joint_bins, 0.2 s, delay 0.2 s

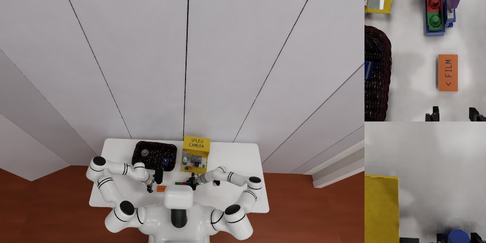R joints 41 91 28 79 87 -38 -55, 255 -55 27, -2 50 -86, -100 -4 1, 45. L joints -56 -66 -14 -112 -70 52 -169, 225 189 80, 0 -9 -100, -100 2 0, 53. Camera -96 -8 1435, 52 1 -85, 4 -100 1

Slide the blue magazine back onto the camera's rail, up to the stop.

128 128 129 127 130 127 125 1 128 128 128 128 128 128 128 220
